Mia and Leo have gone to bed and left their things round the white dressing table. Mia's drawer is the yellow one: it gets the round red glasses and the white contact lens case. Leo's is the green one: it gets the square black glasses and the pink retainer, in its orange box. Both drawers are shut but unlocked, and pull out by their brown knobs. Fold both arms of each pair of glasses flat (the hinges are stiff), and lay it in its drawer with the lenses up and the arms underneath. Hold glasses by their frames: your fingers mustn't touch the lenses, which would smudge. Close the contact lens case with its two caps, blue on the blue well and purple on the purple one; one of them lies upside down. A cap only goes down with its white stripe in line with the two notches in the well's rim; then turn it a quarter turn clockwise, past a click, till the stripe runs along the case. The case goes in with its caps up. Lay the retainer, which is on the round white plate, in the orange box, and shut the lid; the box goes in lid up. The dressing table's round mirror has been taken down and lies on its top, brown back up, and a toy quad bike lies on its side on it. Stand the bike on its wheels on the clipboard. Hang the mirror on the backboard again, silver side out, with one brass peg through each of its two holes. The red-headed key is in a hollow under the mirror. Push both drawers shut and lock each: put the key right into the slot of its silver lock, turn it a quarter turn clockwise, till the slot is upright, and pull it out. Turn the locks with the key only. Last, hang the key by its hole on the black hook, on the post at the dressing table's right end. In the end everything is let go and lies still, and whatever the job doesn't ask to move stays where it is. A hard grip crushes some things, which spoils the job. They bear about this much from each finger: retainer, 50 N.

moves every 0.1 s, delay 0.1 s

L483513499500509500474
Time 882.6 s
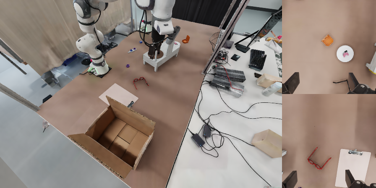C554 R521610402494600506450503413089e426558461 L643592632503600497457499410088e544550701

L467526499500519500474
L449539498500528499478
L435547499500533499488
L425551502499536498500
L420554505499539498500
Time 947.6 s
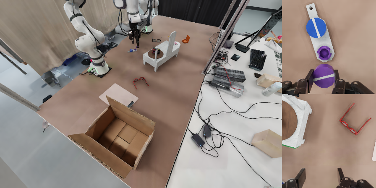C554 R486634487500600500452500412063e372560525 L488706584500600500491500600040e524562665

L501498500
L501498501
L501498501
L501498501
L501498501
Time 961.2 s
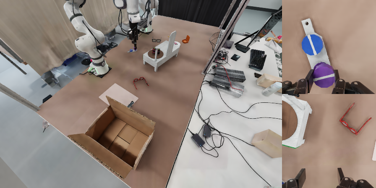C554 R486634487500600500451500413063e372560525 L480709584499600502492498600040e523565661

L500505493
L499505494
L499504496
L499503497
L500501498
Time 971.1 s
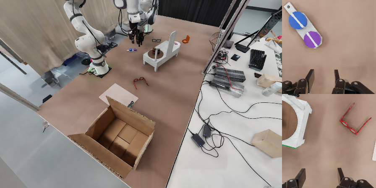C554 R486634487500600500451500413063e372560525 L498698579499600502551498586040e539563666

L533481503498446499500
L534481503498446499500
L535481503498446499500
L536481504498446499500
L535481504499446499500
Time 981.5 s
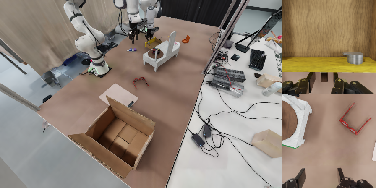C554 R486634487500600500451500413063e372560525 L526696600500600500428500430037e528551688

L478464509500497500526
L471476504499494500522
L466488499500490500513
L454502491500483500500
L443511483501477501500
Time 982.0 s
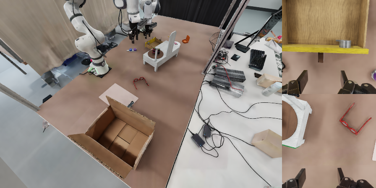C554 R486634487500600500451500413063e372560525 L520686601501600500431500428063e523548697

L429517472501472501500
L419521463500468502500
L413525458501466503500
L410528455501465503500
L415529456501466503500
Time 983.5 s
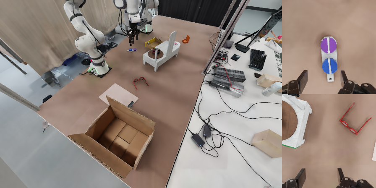C554 R486634487500600500451500413063e372560525 L467696583500600500499500400063e518562666

L496506497
L498504498
hold
hold
L501498501
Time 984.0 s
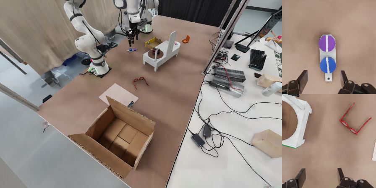C554 R486634487500600500451500413063e372560525 L466698582500600501500501400063e517563664

L501498501
L501498502
L501498502
L501498501
L501498501
L501498501
L501498501
L510516500499499500500
L518534500499498500500
L519545499
L514552499500497502500
L505549499500498502500
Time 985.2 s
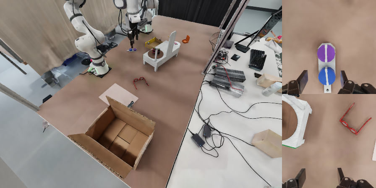C554 R486634487500600500451500413063e372560525 L472704582502600501501501400063e518565662

L498543498
L494530497
L492518496
L493509494498499502500
L494505493498499502500
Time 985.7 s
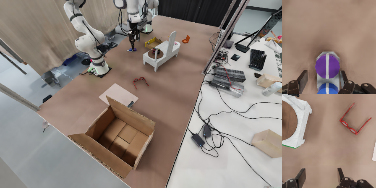C554 R486634487500600500451500413063e372560525 L473716583502600502502502400063e517570656

L495505493
L495505494
L496506496499500502460
L497506497499500501460
L498505498500500501460
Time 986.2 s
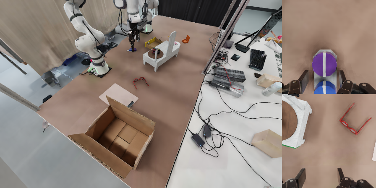C554 R486634487500600500451500413063e372560525 L473716582501600500503500400059e517570656

L499502499500500501460
L499501500500500500460
L499501500500500500460
L499501500500500500460
hold
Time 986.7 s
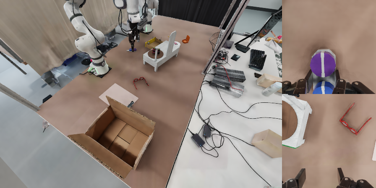C554 R486634487500600500451500413063e372560525 L472717581500600500503500400042e517571655

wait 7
L500488501
L500474501
L503461501500501500490
L506449502501502500490
L518434504502508500490
L529424505502513500490
L548422506502519499490
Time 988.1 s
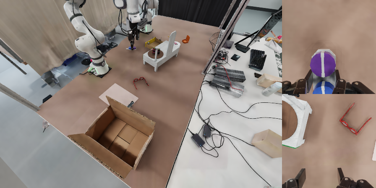C554 R486634487500600500451500413063e372560525 L471709579500600499502499400042e517568658

L563424508501523499490
L577440511501525499490
L585454514502526499490
L589471516502526499490
L588482515503526500490
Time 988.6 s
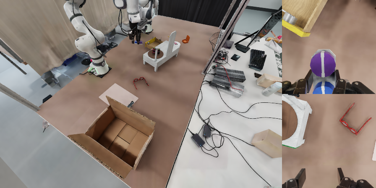C554 R486634487500600500451500413063e372560525 L496686574500600498473498404042e526558672

L586488514503527500490
L585490512503527501490
L578490511502527501490
L571489510502526501490
L555489509502523501490
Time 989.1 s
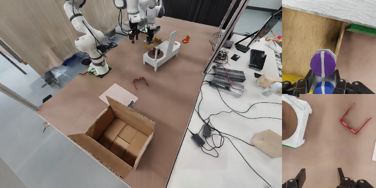C554 R486634487500600500451500413063e372560525 L529685573501600499444500417042e534556675

L541488507501520501490
L522489507501514501490
L508490506502509502490
L501490506502506502490
L499491506502504502490
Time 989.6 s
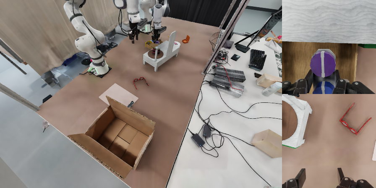C554 R486634487500600500451500413063e372560525 L543685573501600499431500428042e537556676

L498491507502503502490
L498492507502502502490
L499492507
L500492506
L500493505
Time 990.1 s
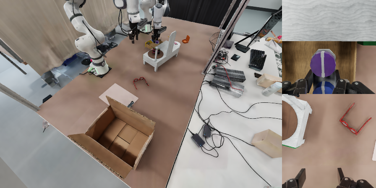C554 R486634487500600500451500413063e372560525 L543684573500600500429500430042e537556676

L500495504
L500498503
L499501503
L500502503
L500503502
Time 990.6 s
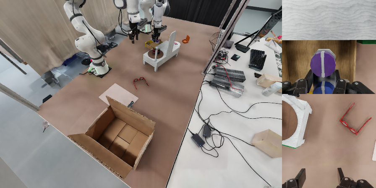C554 R486634487500600500451500413063e372560525 L543682574500600500428500430042e537555677

L500502501
hold
hold
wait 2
L500513498
L500527498
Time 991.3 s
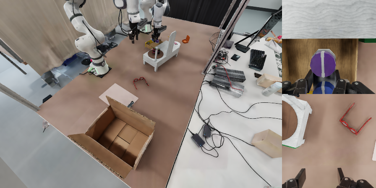C554 R486634487500600500451500413063e372560525 L543683575499600501428500430042e537556677

L501539498
L502546497
L504543495
L504537493
L503530493
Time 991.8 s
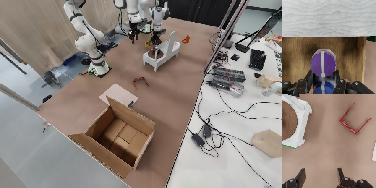C554 R486634487500600500451500413063e372560525 L542693576498600500428499431042e539558673

L502525492
L502517492
L502512493
L502509493
L502507493
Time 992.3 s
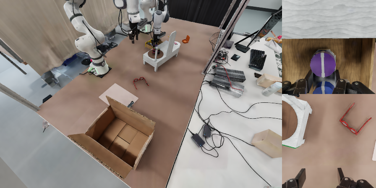C554 R486634487500600500451500413063e372560525 L542699576498600500428499431042e541560670

L502507493
L502507493
L501507493
L501506494
L501504495
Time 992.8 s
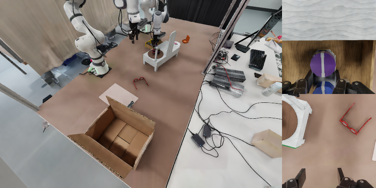C554 R486634487500600500451500413063e372560525 L543700575500600500428500430042e541561669

L501501497
hold
hold
hold
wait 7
R500511489500488500472 L499501501500500500514
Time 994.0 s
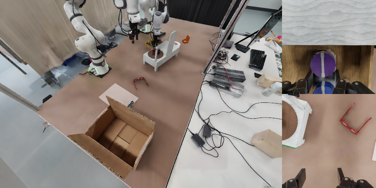C554 R486634487500600500451500413063e372560525 L543700574500600500429500430042e541562668

R500521478501476499472 L499501501500500500511
R500534465501464499474 L499488501500500500511
R500543456502456499484 L500474501
R500548453503451499494 L501461500
R500550454503448500500 L501452502
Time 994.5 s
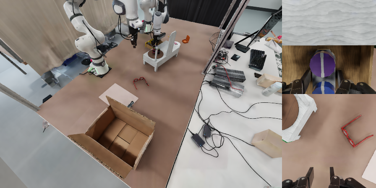C554 R486642477503600500486501401034e374558522 L543700574500600500429500430053e541561668

R501551456503447500500 L503452509500498500500
R502552458503447500500 L505456516500497500500
R503552459503446500500 L512459530500492501500
R503552459503446500500 L518461543500487501500
R504552459503446499500 L526457561500480501500
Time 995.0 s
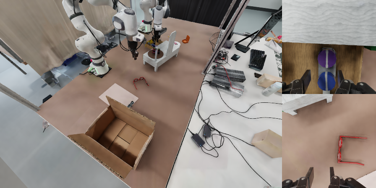C554 R485658459503600505550503414034e382551507 L545687575500600501433501426053e538557676

R504553459503446499500 L532451574499475500500
R504554458502446499500 L536445583499472499500
R504554458502446500500 L537442587499470498500
R506553458502447500500 L536442589498469498500
R508552458502447500500 L534443588498469498500
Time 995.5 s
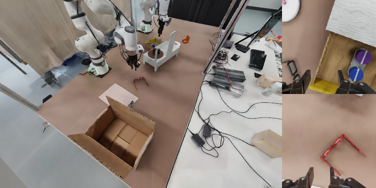C554 R483675442501600508594502465034e395547489 L559672596499600502459501409053e530549696

R509548460502452500500 L530448584498470499500
R509545463502456500500 L526452578498472499500
R508540467502463500500 L518462563497477499500
R508536471502467500500 L512470551497482499500
R507527481501478501500 L503482533498488499500
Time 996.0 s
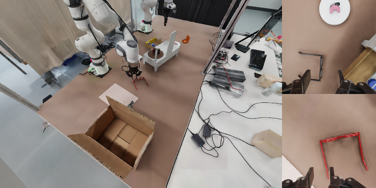C554 R483688429498599510599500516034e406549475 L572656620500600502491502400053e517547717

R506519489500487501500 L498490520498493500500
R505512495500493501500 L494496511498497500500
R504509498499496501500 L494498507
R503508498499497502500 L495498506
R502508498499497502500 L495497506
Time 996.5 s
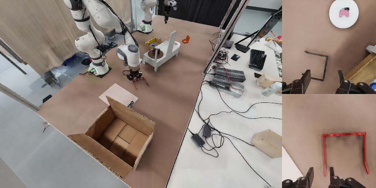C554 R484693425497599511594499533034e411551469 L574653627501600502500502400053e512549723

R503508499 L496497505
R503506500 L498497505
R502504501 L499498503
R501502500
hold
